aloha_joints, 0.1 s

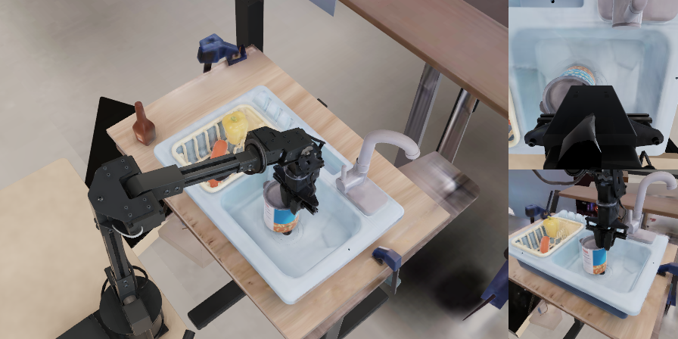R joints -10 2 11 0 74 -10, 303 -51 87, 1 0 -100, 0 -100 0, 9. Camera -91 -423 943, 37 44 -82, 77 -64 0
[-0.169, 0.040, 0.194, 0.006, 1.289, -0.173, 0.18]

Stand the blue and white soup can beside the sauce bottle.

[-0.169, 0.036, 0.181, 0.006, 1.305, -0.173, 0.00]
